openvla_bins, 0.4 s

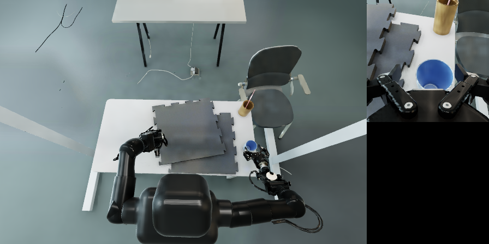R 460 165 1176, -8 -58 81, 99 -17 -2, 87. L -196 199 1265, -15 40 90, -17 -91 38, 80. Camera 1303, -1 -38 -93

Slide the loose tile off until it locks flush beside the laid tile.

110 125 130 103 139 76 242 128 128 128 128 128 128 228
